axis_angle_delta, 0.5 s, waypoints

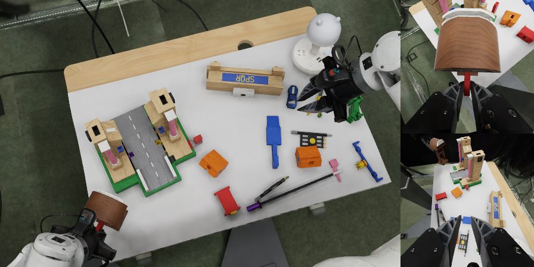R 402 -372 274, 10 59 -80, 99 -17 0, 19. L 261 165 155, 30 -22 -93, -61 -79 0, 10. Camera 83 -37 1230, 31 -8 -95, -26 -96 0

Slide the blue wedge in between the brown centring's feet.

right position: 0.0 0.0 0.0; gripper: 2.1
left position: 0.4 -6.3 3.0; rotation: -0.02 -0.02 1.00 20.5; gripper: 0.0
